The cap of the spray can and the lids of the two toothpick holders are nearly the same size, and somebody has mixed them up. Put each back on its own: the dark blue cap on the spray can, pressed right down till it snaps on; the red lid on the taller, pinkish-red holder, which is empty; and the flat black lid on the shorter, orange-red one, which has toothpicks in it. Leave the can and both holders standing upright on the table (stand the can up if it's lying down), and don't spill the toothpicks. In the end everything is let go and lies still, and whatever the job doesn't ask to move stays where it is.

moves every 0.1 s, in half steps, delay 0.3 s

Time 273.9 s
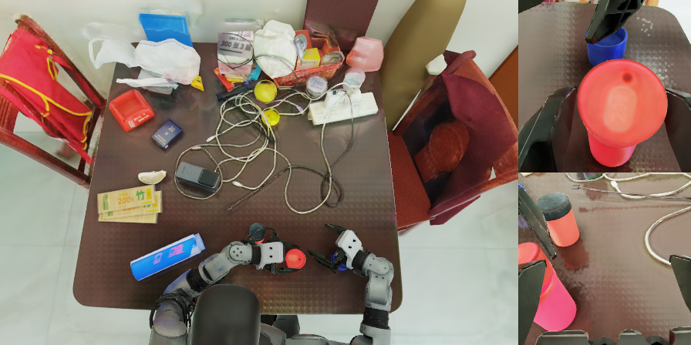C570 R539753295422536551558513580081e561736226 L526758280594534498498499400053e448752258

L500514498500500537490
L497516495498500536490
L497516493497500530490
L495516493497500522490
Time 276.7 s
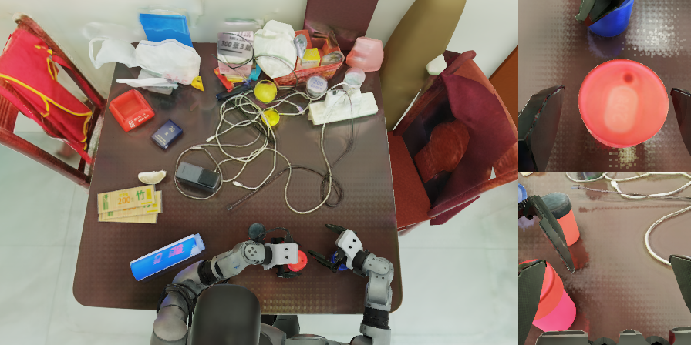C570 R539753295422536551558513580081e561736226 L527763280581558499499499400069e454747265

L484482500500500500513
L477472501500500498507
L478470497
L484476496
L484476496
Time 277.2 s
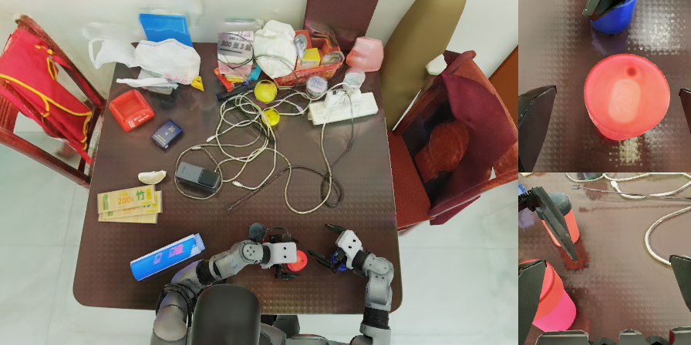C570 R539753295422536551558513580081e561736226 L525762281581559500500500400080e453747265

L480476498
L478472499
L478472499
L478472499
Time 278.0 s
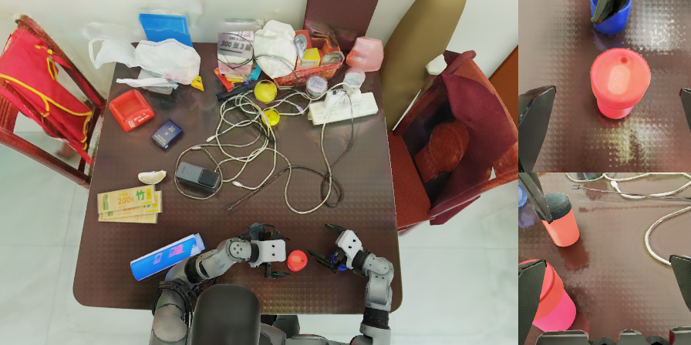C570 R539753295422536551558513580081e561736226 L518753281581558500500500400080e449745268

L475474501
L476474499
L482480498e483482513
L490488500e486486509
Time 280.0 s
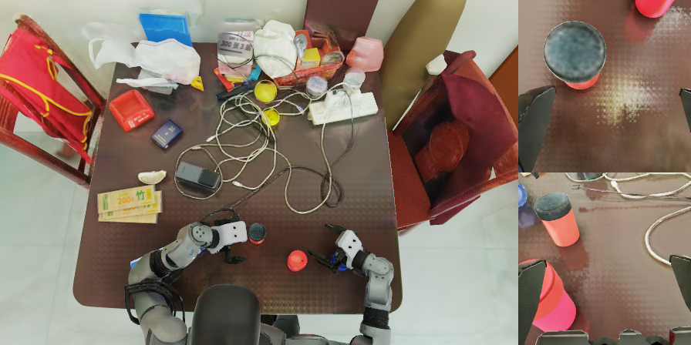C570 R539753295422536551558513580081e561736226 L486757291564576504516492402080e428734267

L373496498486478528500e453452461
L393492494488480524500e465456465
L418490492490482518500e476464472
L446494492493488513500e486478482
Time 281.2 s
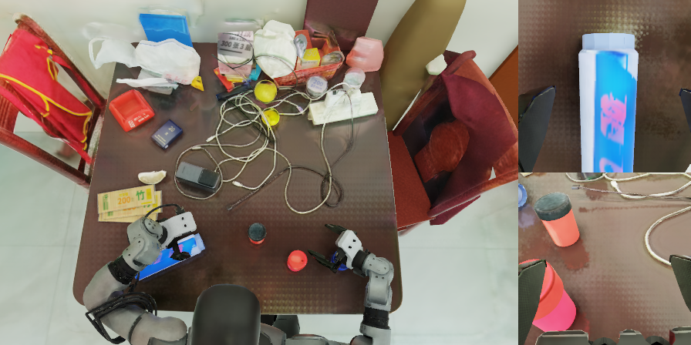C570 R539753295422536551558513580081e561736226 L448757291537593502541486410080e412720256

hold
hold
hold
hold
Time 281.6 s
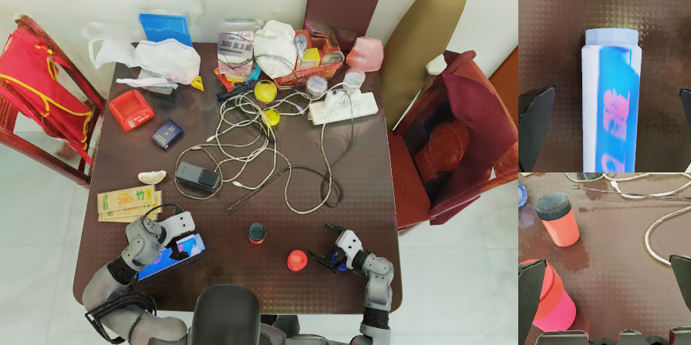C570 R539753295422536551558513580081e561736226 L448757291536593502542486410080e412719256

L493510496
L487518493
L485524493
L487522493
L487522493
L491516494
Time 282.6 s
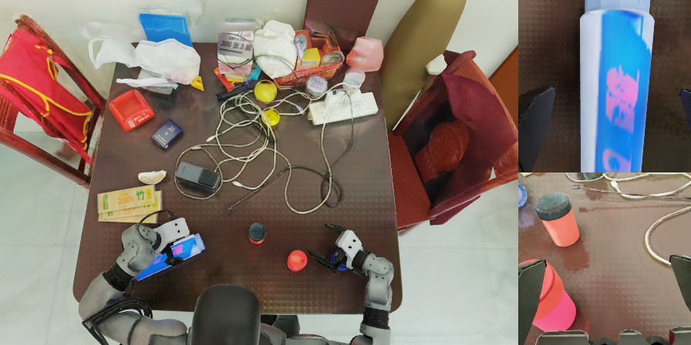C570 R539753295422536551558513580081e561736226 L443764289535594502543486411080e410722251

L505530497
L503528497
L503522497
L504520499
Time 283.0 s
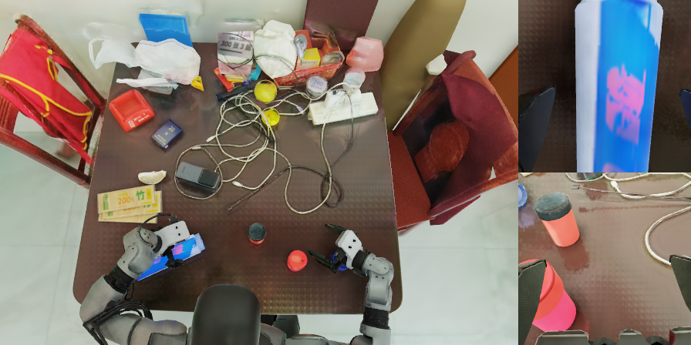C570 R539753295422536551558513580081e561736226 L443769288536593502543486411080e410724249

L504514499500500498496
L504514499
L505508497500500498491
L504504499500502498493
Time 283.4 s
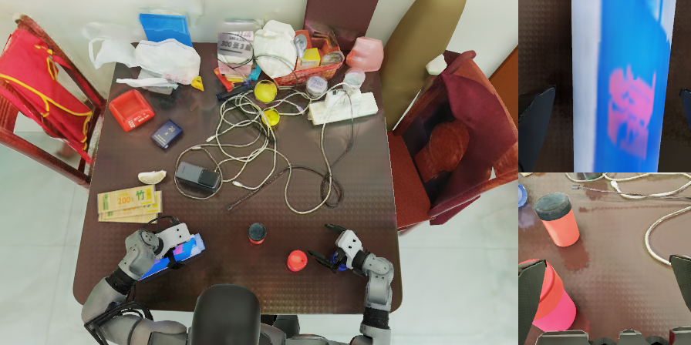C570 R539753295422536551558513580081e561736226 L443773287536593503543486411080e410726248

L505502497
L506500499
L504500499
L504500499
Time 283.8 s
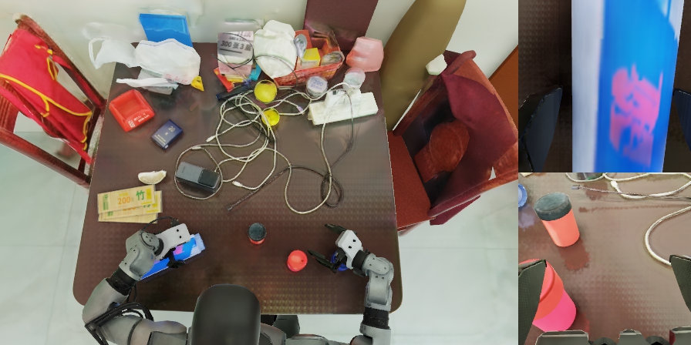C570 R539753295422536551558513580081e561736226 L442774287536593503543486411071e410727248

L504500499500500500460
L502502498500500500460
L503500497498500500460
L502500498498500500460
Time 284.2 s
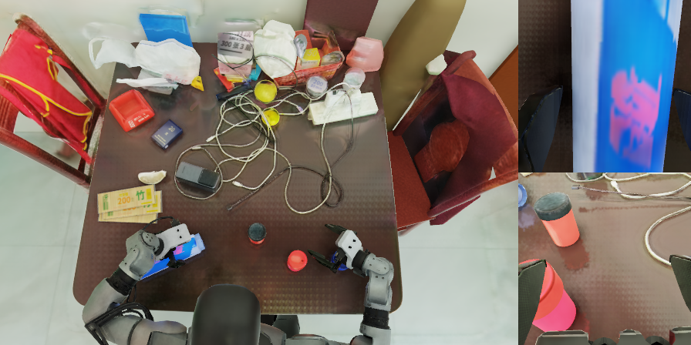C570 R539753295422536551558513580081e561736226 L443774287536593503543486411064e410727248

L500500498500500500460
hold
L500490498
L500478500
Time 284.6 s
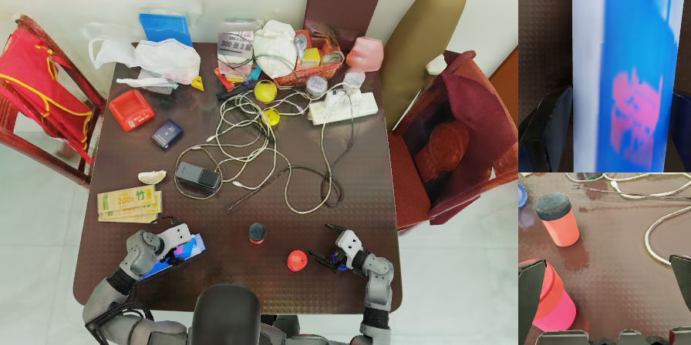C570 R539753295422536551558513580081e561736226 L443774287536593504543487411057e410727248

L500466500e495472505
L499458506e495470505
L500460502
L502466498
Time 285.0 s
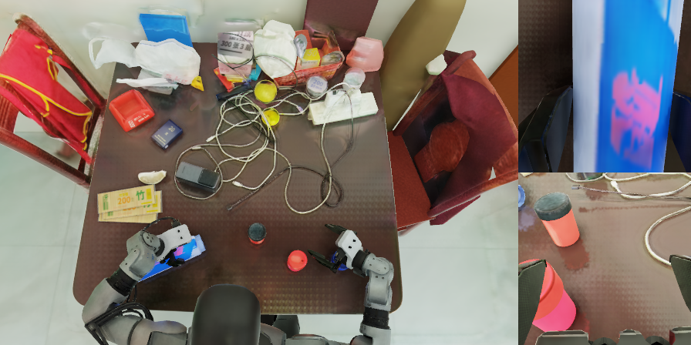C570 R539753295422536551558513580081e561736226 L443773287536593503543486411057e410726248

L499472504
L499484506
L499492504
L499492504
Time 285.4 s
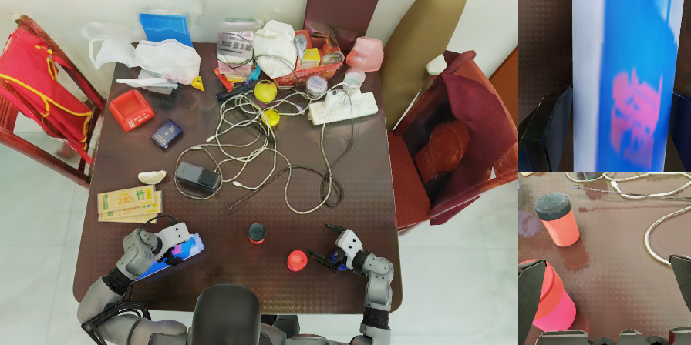C570 R539753295422536551558513580081e561736226 L443767287536593503543486411057e409722249

L499492504
L499494504
L499494504
L499496504
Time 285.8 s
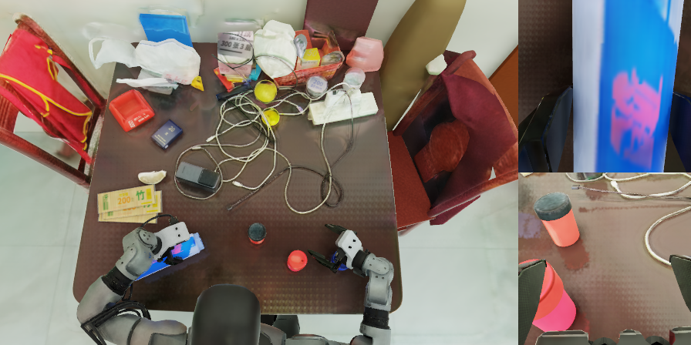C570 R539753295422536551558513580081e561736226 L443766287536593503543486411057e409722249

hold
hold
hold
hold
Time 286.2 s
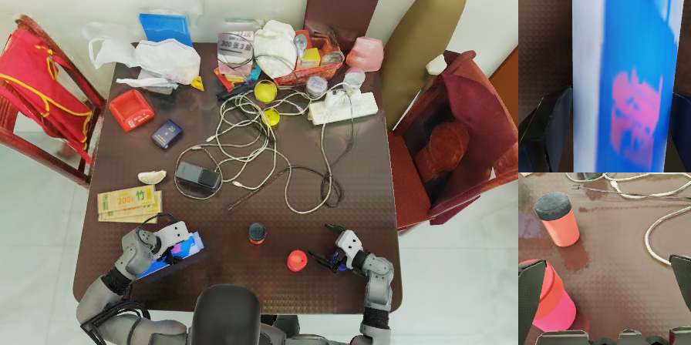C570 R539753295422536551558513580081e561736226 L443766287536593503543487411057e409722248

L501488504506498491490
L504478509512496482490
L507468514518494475490
L510460521523494472490
L510458521522494474490
L510458521522494474490
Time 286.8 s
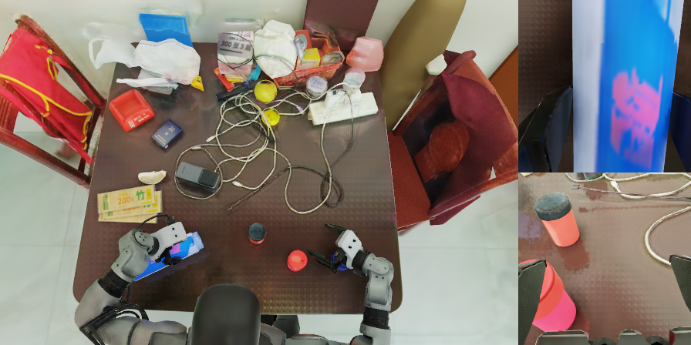C570 R539753295422536551558513580081e561736226 L443764287543590508544486411057e408722245

L512458521523494472490
L509462516522494474490
L509462516523494472490
L509462516523494472490
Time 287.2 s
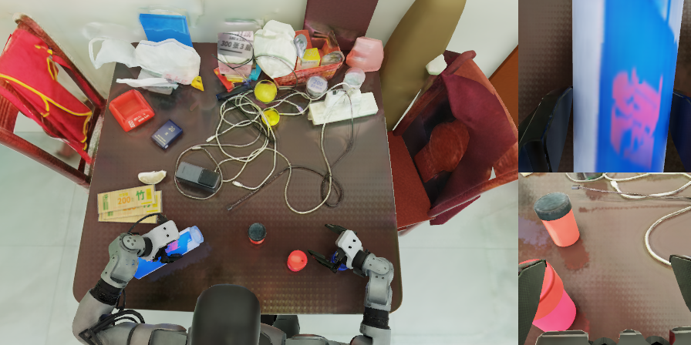C570 R539753295422536551558513580081e561736226 L444758290555581519545490411057e408724241

L511466515520496474490
L509468514523496472490
L510468512523494468490
L506476510517496477490
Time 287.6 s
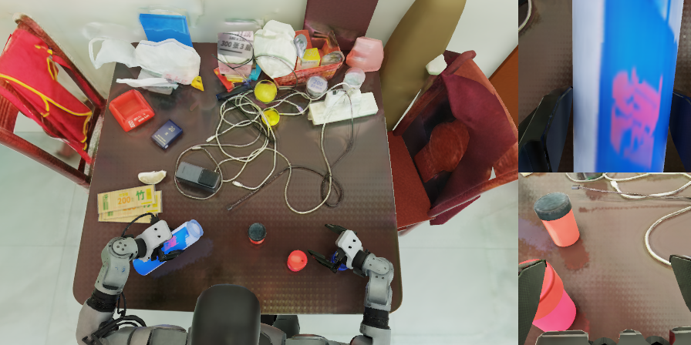C570 R539753295422536551558513580081e561736226 L446753292565570530547493412057e408728237

L506476512518496475490
L508476512521494472490
L511476513527492463490
L511476515527492463490
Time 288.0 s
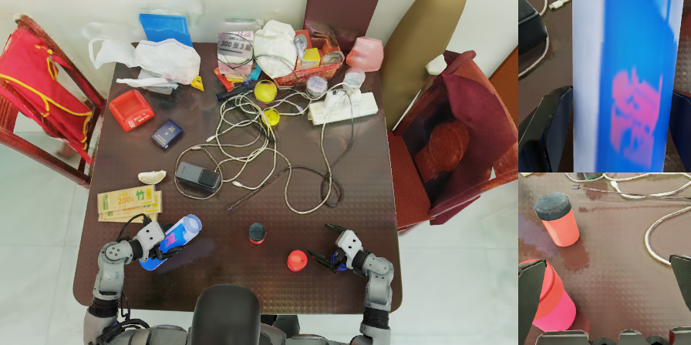C570 R539753295422536551558513580081e561736226 L447749294573555539550496413057e410734234

L509480514529492463490
L509482514529494463490
L511484515529494463490
L511488515528492465490
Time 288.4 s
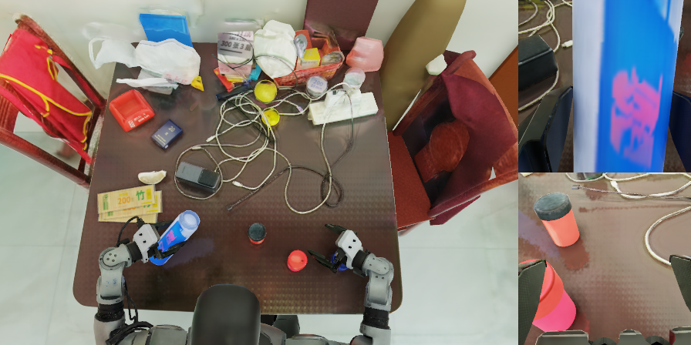C570 R539753295422536551558513580081e561736226 L448745297580533549553497415057e415741232

L514490511528494465490
L514490511528494465490
L514490511528496465490
L514492509526496465490
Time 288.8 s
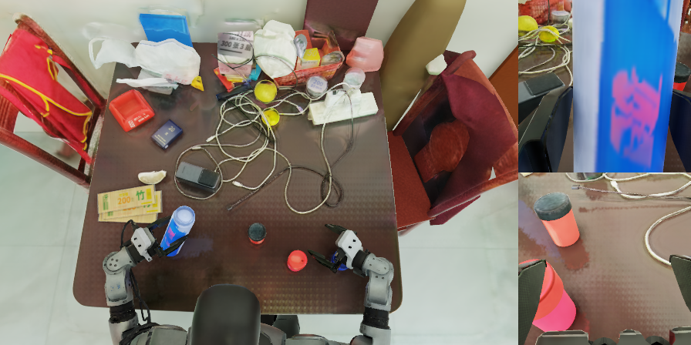C570 R539753295422536551558513580081e561736226 L449743300581506558558499418057e422749231

L513496505520498476490
L514498503517498481490
L514500503516498483490
L514500501514500483490
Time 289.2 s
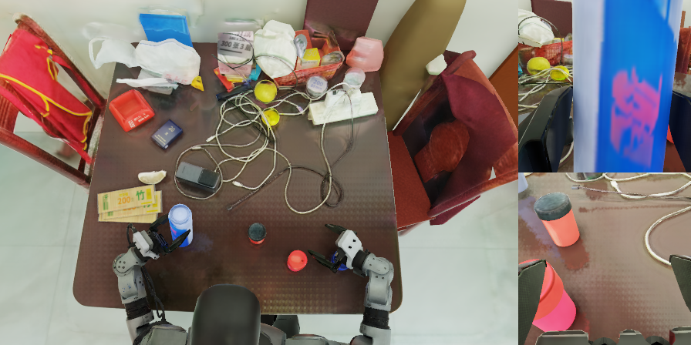C570 R539753295422536551558513580081e561736226 L450742303577481561562498421057e430755232

L513504499508502490490
L513504497505504495490
L513504497505504497490
L515504497505504497490
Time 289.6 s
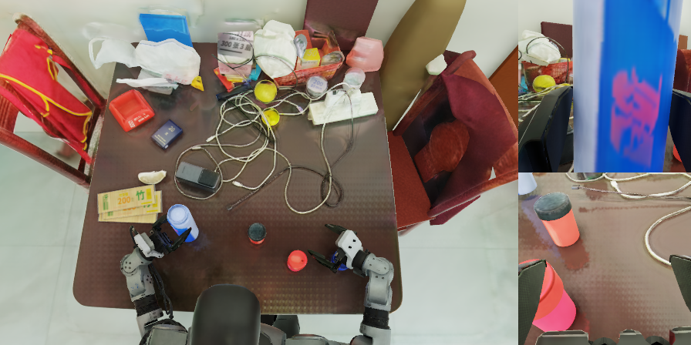C570 R539753295422536551558513580081e561736226 L450743304573469561564499423057e435757233

L515504497
L515504495
L513504495
L513502495
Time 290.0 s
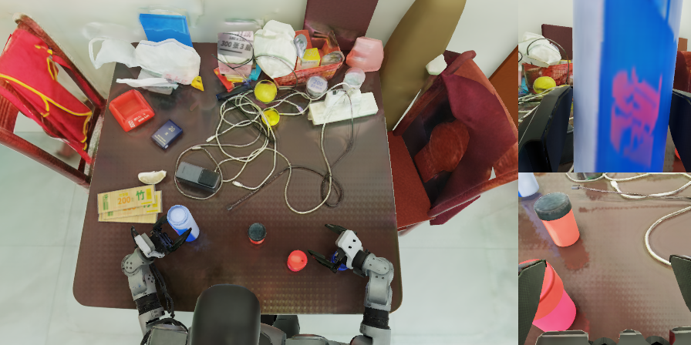C570 R539753295422536551558513580081e561736226 L450744304573468561564499423057e435757234

L513504497
L515502497e495498497
L515504497e493498494
L513502497
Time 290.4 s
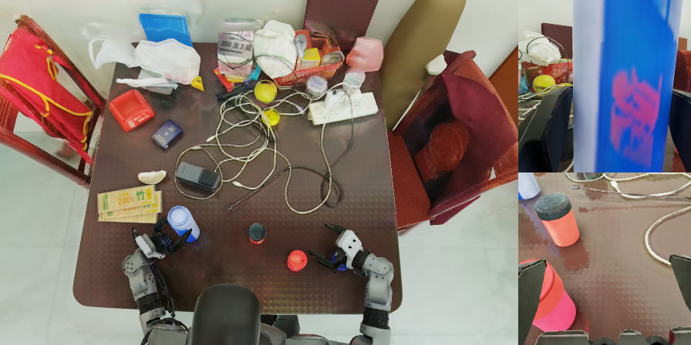C570 R539753295422536551558513580081e561736226 L450745304573468560564499423057e436757234

L511502496
L511502496
L511502496
L511502496
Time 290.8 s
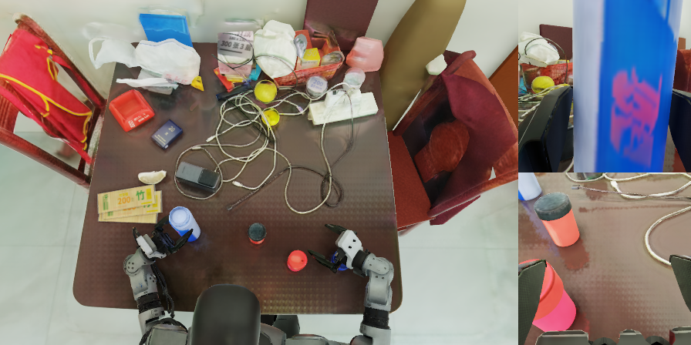C570 R539753295422536551558513580081e561736226 L450746304573467560563500423057e435757234

L511502496
L511502496
L507502497
L505502497
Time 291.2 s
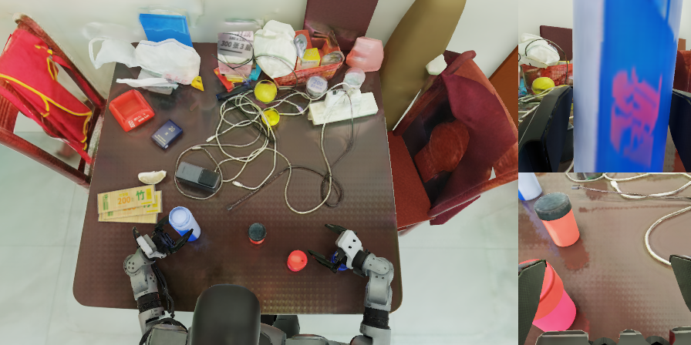C570 R539753295422536551558513580081e561736226 L451746304573466559563500422057e435757234

L502502498
hold
hold
hold
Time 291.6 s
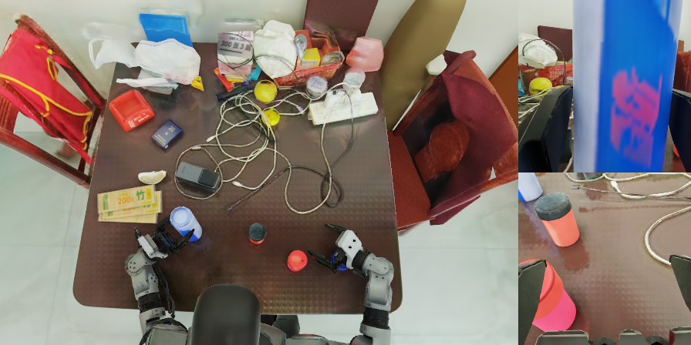C570 R539753295422536551558513580081e561736226 L452746304573466559562500422057e435757234

L500502498498500500517
L500502498498500500517
L500502500500500500515
L500496502
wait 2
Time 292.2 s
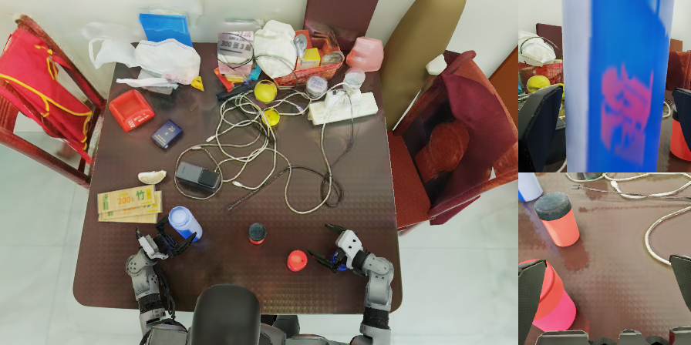C570 R539753295422536551558513580081e561736226 L452747303574466559562499422073e435757234

hold
L491492496500498500508
L484486490500498500508
L479478485500500500505
L477474483
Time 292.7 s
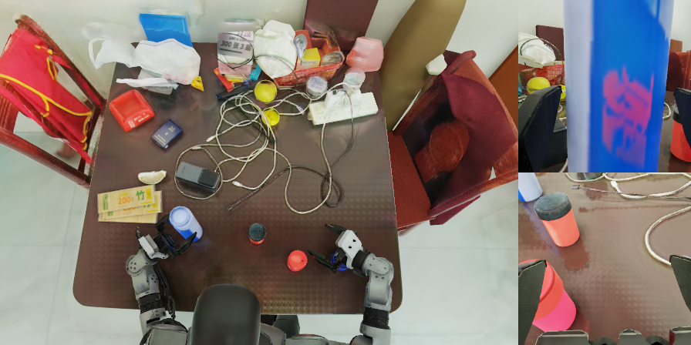C570 R539753295422536551558513580081e561736226 L452746303574466558562500422074e435757234

L475474482
L481478485
L481478485
L479478485
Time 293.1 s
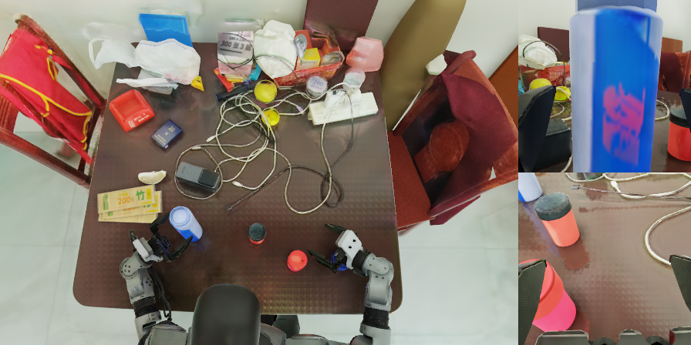C570 R539753295422536551558513580081e561736226 L449743301574467559562500422080e433756231

L475476482
L475476482e474484480
L475474482e474482480
L481478485
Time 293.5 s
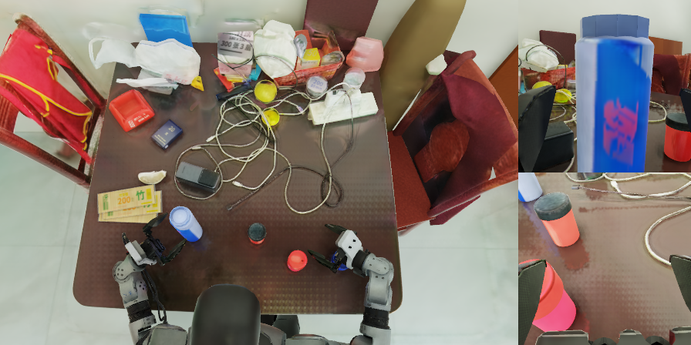C570 R539753295422536551558513580081e561736226 L445740298573466559562500422080e430755229

L490484492
L493492496
L496496499
L496498499
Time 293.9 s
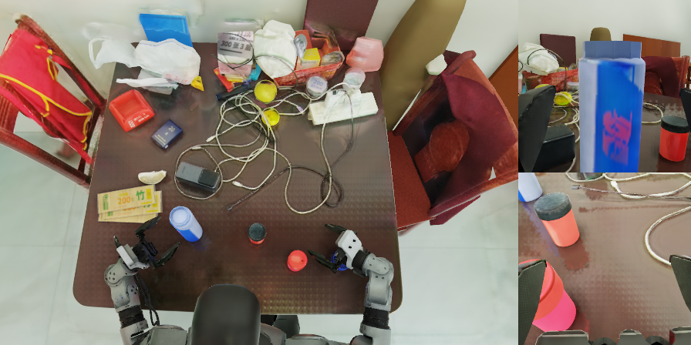C570 R539753295422536551558513580081e561736226 L442737296574466558562500421080e427753227

L496498499
L496498499
L496498499
hold
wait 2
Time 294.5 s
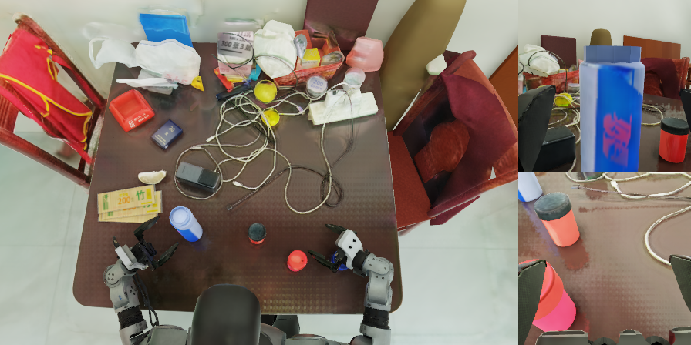C570 R539753295422536551558513580081e561736226 L442736295574466558562500422080e427753226

hold
R512506494500504498500e500500492
R539522482498512489500e500498471
R574540461497524479500e497494448
R601550443494532470500e495488431
R610546430495532466500e494482427
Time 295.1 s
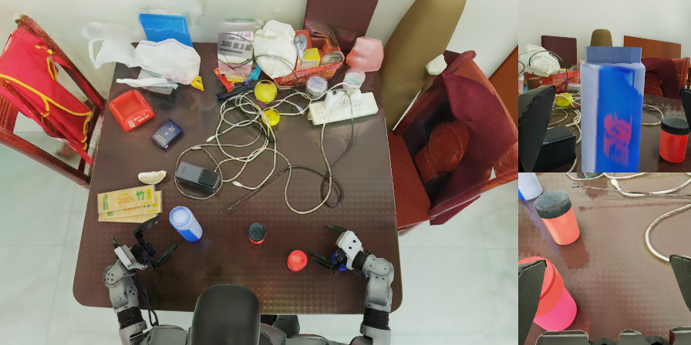C570 R541755293423537552560514579081e561736223 L442736295574466559562500422080e427753226

R601532433497526467500e494480437
R573518451498518473500e493484457
R538506478502510484500e496494481
R515500495501504494500
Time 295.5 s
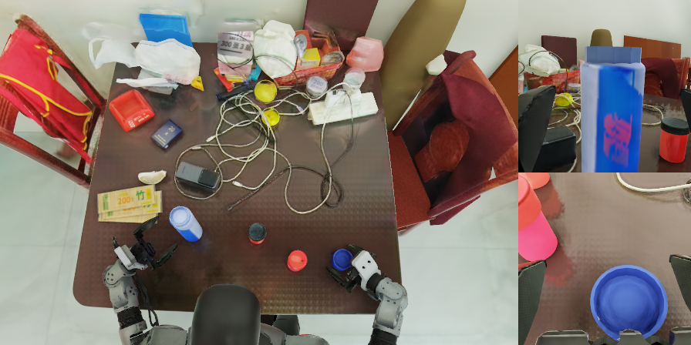C570 R556763282439551560573508568081e561734214 L442736295574466559562500422080e427753226

R504498499
R504500499
R504500499
R504500499
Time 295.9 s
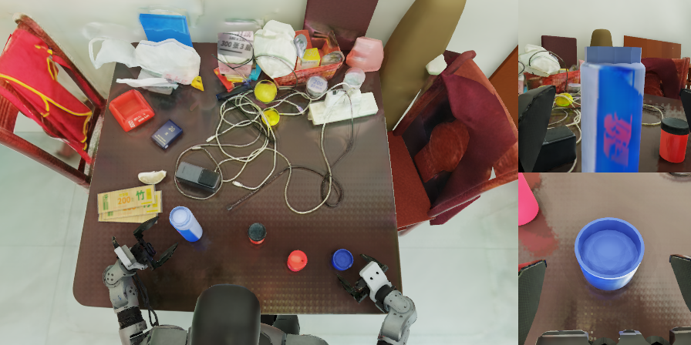C570 R562764278447556563577501564081e560732209 L442736295574466559562500422080e427753226

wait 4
R495510505
R489518512
R484526517
R485522513
R485524513
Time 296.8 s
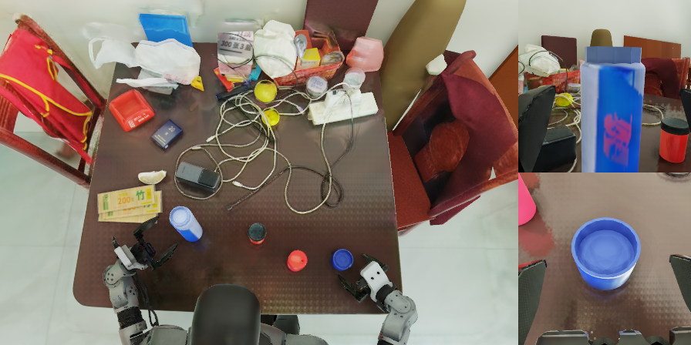C570 R562765279448556564578500563081e560733210 L442736295574466559562500422080e427753226

R482524514
R480528518
R483522513
R486518509
